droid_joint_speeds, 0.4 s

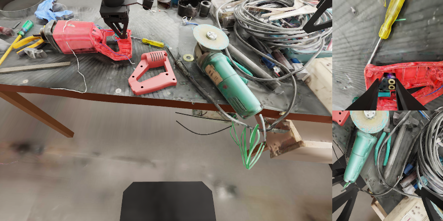R joints -84 65 66 -110 -96 5 88, 513 -269 182, 23 27 -94, 76 -65 0, 99. L joints 97 -23 -113 57 85 -52 -65, 673 159 42, 4 1 -100, -100 -7 -4, 25. Torso joints 12. Base. Camera 217 25 329, 50 -1 -87, -1 -100 1

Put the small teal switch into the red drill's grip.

[0.00, 0.00, 0.00, 0.00, 0.00, 0.00, 0.00, 0.01, 0.00, -0.01, 0.00, -0.01, -0.01, -0.03, 0.01, 0.85, 0.000, 0.000, 0.000, 0.000]
